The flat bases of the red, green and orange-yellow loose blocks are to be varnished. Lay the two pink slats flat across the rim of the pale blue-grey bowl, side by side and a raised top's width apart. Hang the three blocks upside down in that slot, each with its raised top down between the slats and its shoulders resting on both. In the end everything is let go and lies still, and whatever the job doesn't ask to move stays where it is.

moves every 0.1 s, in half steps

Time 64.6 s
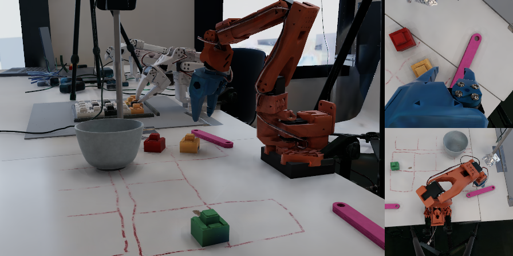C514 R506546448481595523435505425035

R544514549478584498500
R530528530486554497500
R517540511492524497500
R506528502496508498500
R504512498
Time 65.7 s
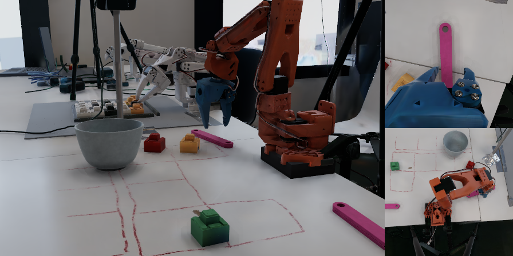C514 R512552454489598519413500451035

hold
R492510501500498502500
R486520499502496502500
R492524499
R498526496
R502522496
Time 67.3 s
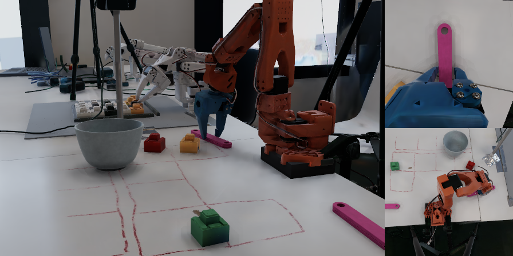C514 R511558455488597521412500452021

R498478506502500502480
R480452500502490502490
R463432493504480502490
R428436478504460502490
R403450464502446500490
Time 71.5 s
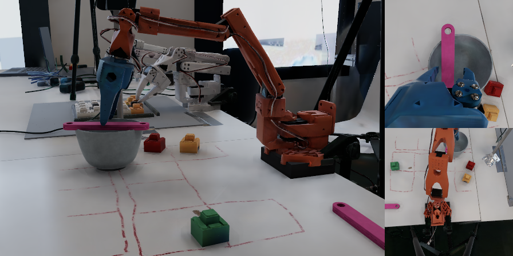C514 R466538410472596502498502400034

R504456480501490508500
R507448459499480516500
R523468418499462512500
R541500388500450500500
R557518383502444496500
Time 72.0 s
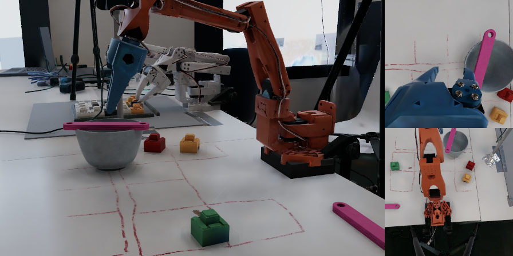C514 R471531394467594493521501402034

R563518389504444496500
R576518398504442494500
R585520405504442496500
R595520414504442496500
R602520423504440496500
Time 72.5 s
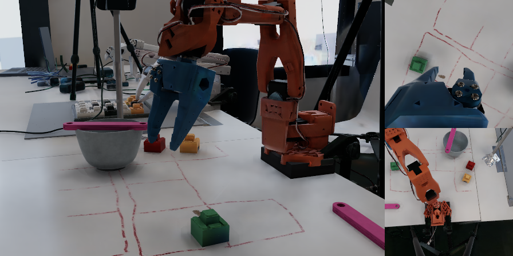C514 R494536365478596480570501429034

R609520437506438498500
R616520446506438498500
R619520462506440498500
R624522472506438498500
R625522488506436500500
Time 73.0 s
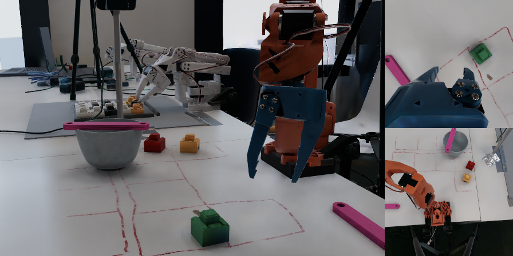C514 R525542354493597477597501476035

R626522500504434500500
R618526515504438500500
R608530525506442500500
R566538521506464502500
R525546512504484502500
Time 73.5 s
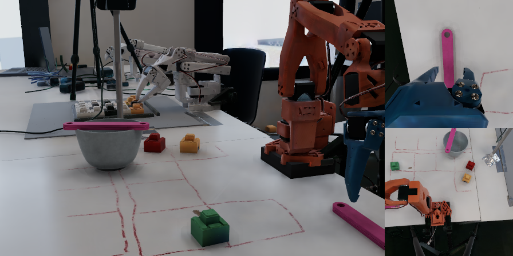C514 R550549356504597478598501520035

R505534510506494502500
R500512506504496502500
hold
hold
R500512500
R500520502
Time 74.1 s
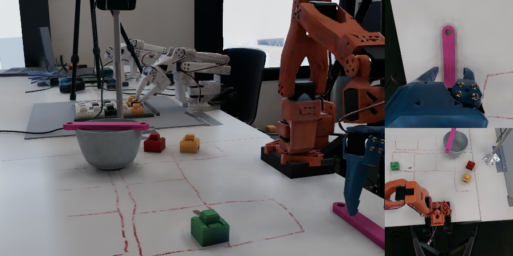C514 R550553357504598479598501521035

R498526504
R500530502
R500522502
R500514502
R500508502
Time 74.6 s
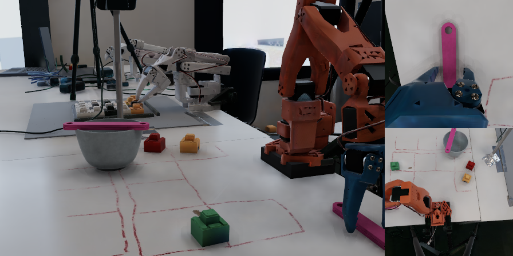C514 R550558357503598479598501521035

R498504502
R498502502
R498502502
R500502502
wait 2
R492502501502502502465
R486502501502506502465
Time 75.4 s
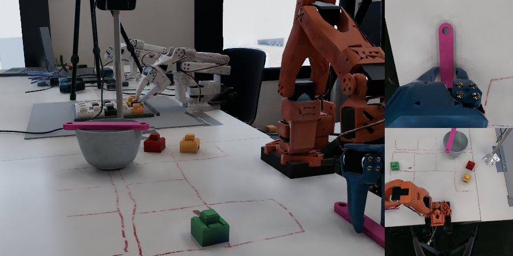C514 R550558357503598479598501521022

R490504503504506500477
R494502502502504500480
R496492496500504500480
R497480492498504498480
R479456488498512500490
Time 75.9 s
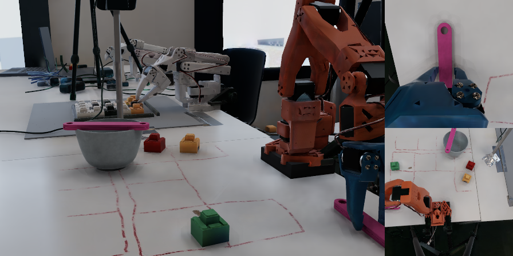C514 R549556357502598481598501520021

R463434485496520500490
R424444478494538500490
R390466481496554500490
R375474494498558502490
R374476506500556502490
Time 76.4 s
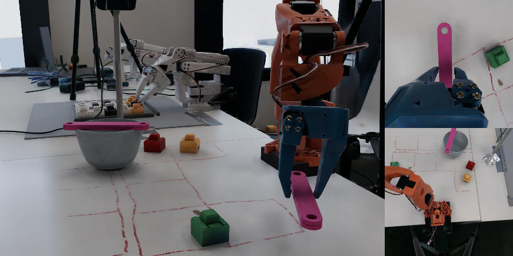C514 R525546354494598480598502480021

R377476520498556502490
R380476532498556502490
R383476546498556502490
R388476555498554502490
R397476569498554502490
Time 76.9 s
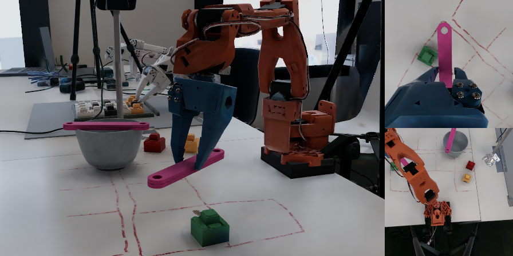C514 R495540365483597485577503436021

R402478578498554502490
R411478587500552502490
R417478595500552502490
R430476604500552504490
R439478611498550504490
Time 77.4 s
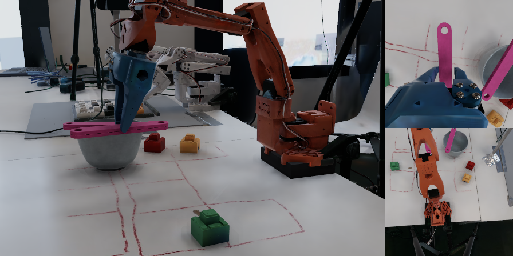C514 R474535390476597495539504408021

R451480616498550506490
R460482620499550508490
R473494617500546506490
R485510610500542504490
R494522571500528498490
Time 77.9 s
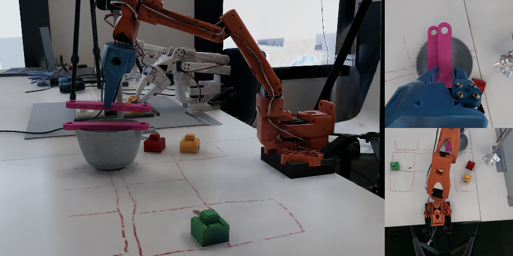C514 R467534418473596505500505400021

R499528538500514494490
R499518512500504496490
R498504506
hold
R498498504
R498498504
hold
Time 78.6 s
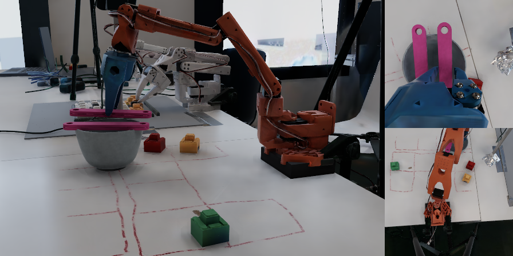C514 R467537421476597506497505400021

hold
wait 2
R500504500500502498490
R498508500
R500510500500504498490
R500510500500504496490
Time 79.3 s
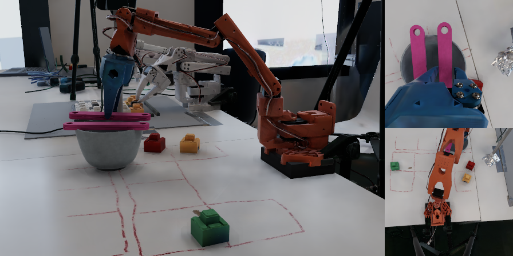C514 R466539421476597506497505400021

R500506500
hold
hold
hold
R502498500500502500526
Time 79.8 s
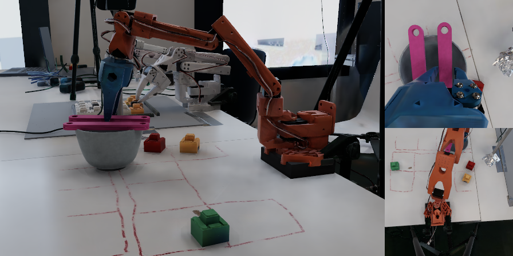C514 R466540421478597506497505400021

R502498500500502500526
R500496494500498502522
R497496488500496500505
R497484488500496506500
R497472492501496512500
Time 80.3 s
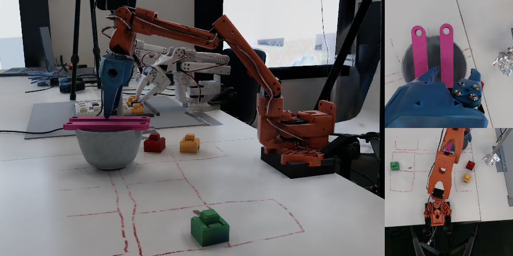C514 R466537421475597506497505400045

R509458511501502512500
R522456528503508508500
R550496552499518482500
R574538566495526458500
R577560558490524455500
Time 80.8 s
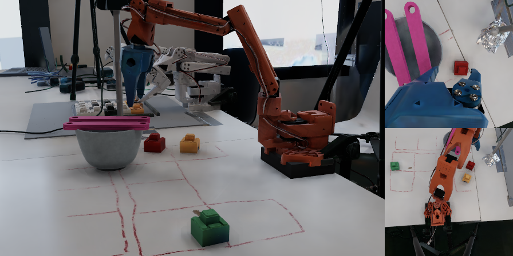C514 R477537431490599507482505402045

R570562546489520461500
R538554525492510479500
R513544507497502492500
R504526498
R502510498
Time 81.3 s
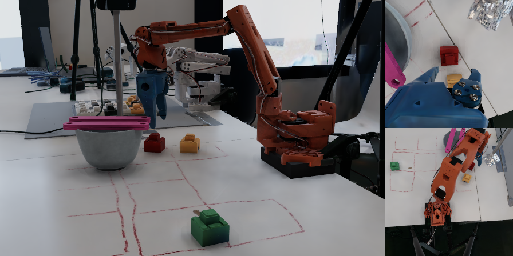C514 R485547436504600503474504404045

hold
R500504498
hold
hold
hold
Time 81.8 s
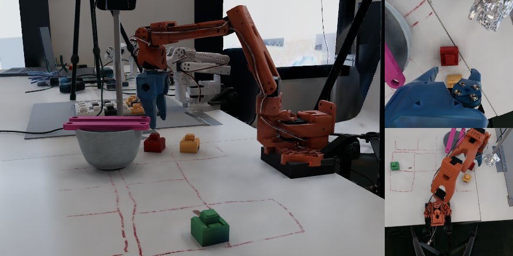C514 R485547436504600503474504403045

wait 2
R500510496
R498518494500496500500
R500532494
R500542498
R502532498
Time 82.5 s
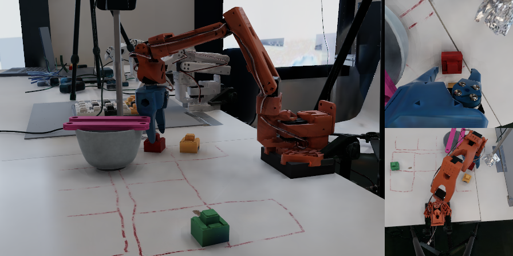C514 R484554435504600503476504403045

R502520498
R500508500
hold
hold
hold
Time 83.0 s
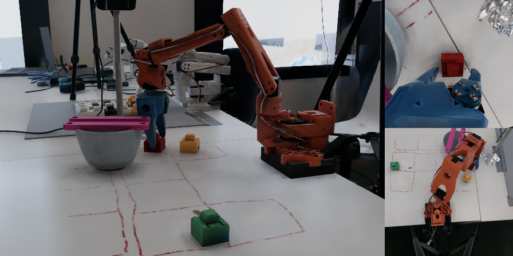C514 R484556435504600503476504403045

R502500506500502502460
R505500512500506502460
R503498510500506500467
R502498506500504500470
R498486504500502502470
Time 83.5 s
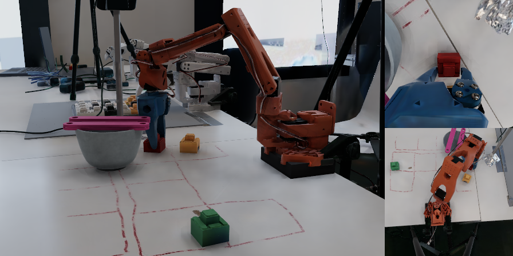C514 R485556436505600503475504403031

R496474504500502504470
R494444496502500506490
R493418491503500510490
R485402467508490525490
R481396443511478537490
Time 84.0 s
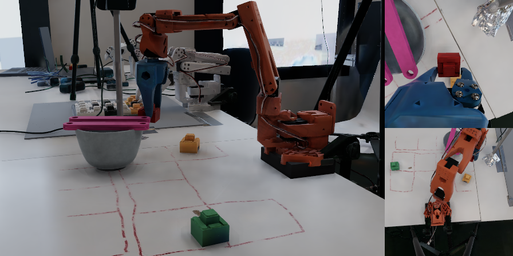C514 R482539432491599506481505402031

R482418423510470553490
R483448415507466566490
R490476400500462572490
R501492394492458575490
R514514399486458569490
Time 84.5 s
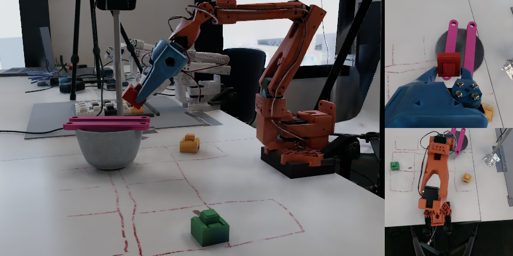C514 R479530407434575494514504401031

R519528408479460562490
R520548430481470544490
R520558452484478529490
R519556464487482519490
R518550470491486513490
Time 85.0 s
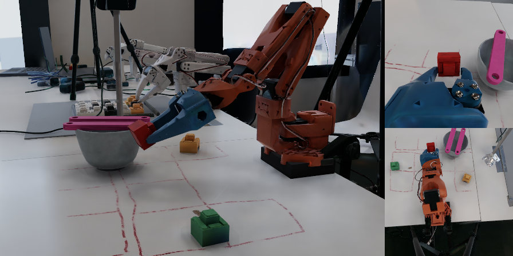C514 R483541392416544467537501407031

R512544475491488513490
R510544479493490511490
R507544489494494504490
R502542496
R500532498
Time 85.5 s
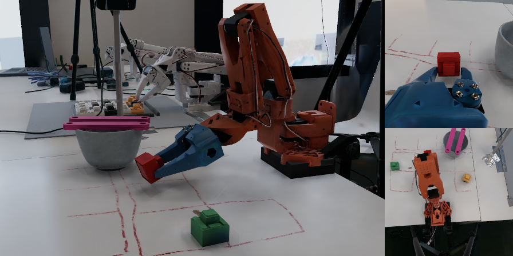C514 R485551388416537460543500410031

R500524498
R498514498
R498504498
hold
hold
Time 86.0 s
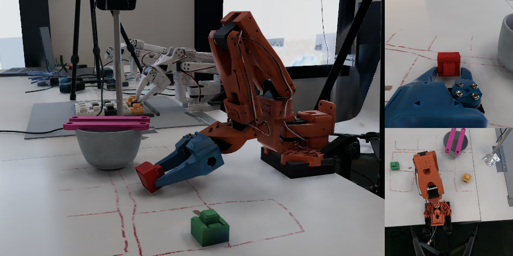C514 R485555388417538460543500410031

hold
hold
hold
hold
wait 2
R500502500500500500514
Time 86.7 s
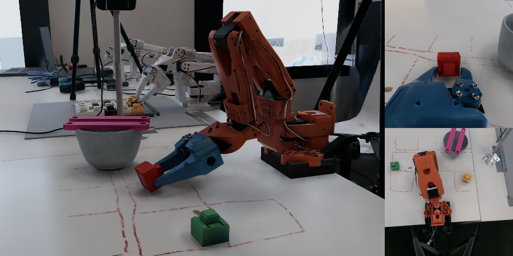C514 R485555388416537460543499410031

R498500500500500500512
R502500498500498500510
R504502496
R504502498507498485500
R504504502514500473500
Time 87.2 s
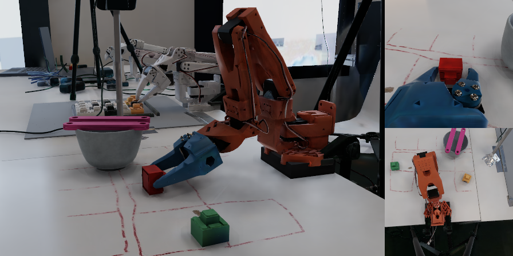C514 R485555387419543460544499410041

R500494498517502466500
R496494496519502460500
R494490496521502456500
R496494496524502450500
R498498498531502441500
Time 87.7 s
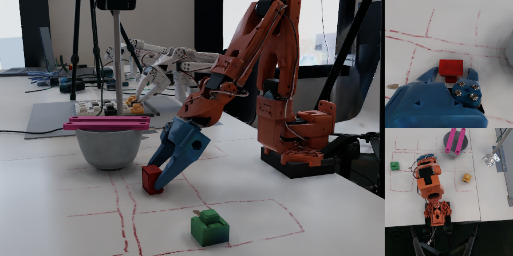C514 R486556388448582476542500409041

R500502502537502433500
R502504502540500429500
R504504502540498427500
R504504502535498437500
R504504502532498443500
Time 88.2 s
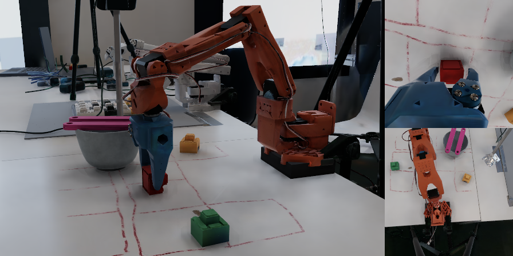C514 R486556388505600507542504409041

R504504502521498462500
R504504502512498475500
R502502502505498490500
hold
hold
